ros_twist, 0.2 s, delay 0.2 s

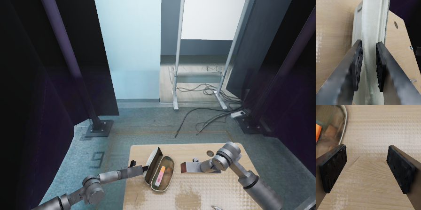R 465 -183 101, 37 16 -92, 4 -99 -15, 50. L 493 56 83, 46 -75 -49, -26 -63 73, 13. Base. Camera 58 1 906, 77 -1 -63, -1 -100 0

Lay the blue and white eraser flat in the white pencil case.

right_twist: {linear: {x: 0.000, y: -0.064, z: -0.005}, angular: {x: -0.03, y: -0.04, z: 0.15}}
right_gripper: {position: 0.050}
left_twist: {linear: {x: 0.000, y: 0.000, z: 0.000}, angular: {x: 0.00, y: 0.00, z: 0.00}}
left_gripper: {position: 0.009}
cmd_vel: {linear: {x: 0.000, y: 0.000}, angular: {z: 0.00}}
